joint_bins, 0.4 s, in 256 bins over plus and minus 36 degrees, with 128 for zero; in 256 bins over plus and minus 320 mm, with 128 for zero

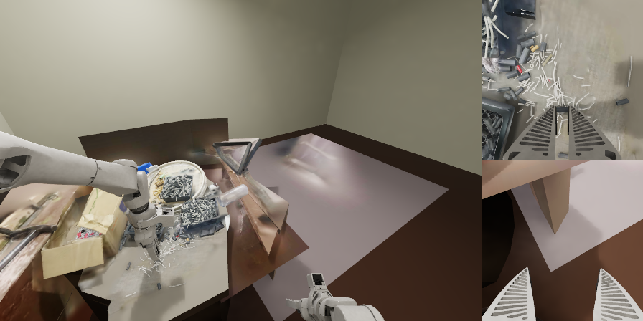R joints -67 0 -1 -101 1 -55 0, 432 -216 -152, 50 2 -87, 1 -100 -2, 119. L joints -46 47 135 -81 -45 33 -41, 511 350 21, 0 0 -100, -96 -29 0, 21. Base. Camera 40 23 698, 87 1 -49, 1 -100 0

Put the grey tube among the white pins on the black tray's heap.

128 128 128 128 128 128 128 253 115 133 131 117 128 134 123 36 128 128 128
